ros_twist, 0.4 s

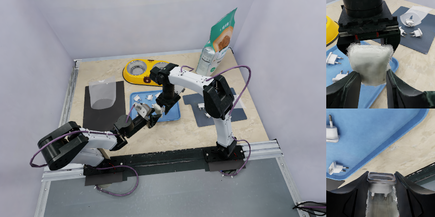R 243 -21 96, -11 1 -99, -72 -69 7, 39. L 212 15 137, 60 -80 -3, -80 -60 0, 34. Camera -190 12 889, 49 -3 -87, -10 -99 -2

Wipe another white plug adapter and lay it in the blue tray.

right_twist: {linear: {x: 0.002, y: 0.003, z: 0.048}, angular: {x: 0.09, y: -0.11, z: 0.00}}
right_gripper: {position: 0.000}
left_twist: {linear: {x: 0.000, y: 0.000, z: 0.001}, angular: {x: 0.00, y: 0.00, z: 0.00}}
left_gripper: {position: 0.000}
